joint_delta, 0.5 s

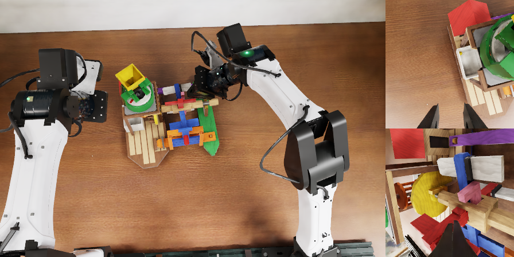R joints 19 126 105 -49 -41 23, 433 18 145, 1 71 -71, 8 -71 -70, 0. L joints 0 85 82 -59 4 8, 360 243 240, 46 -6 -89, -14 -99 0, 21. Camera 19 32 914, 37 -2 -93, -4 -100 0

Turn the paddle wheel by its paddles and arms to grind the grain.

R504469446524502506500 L500500500500500500501
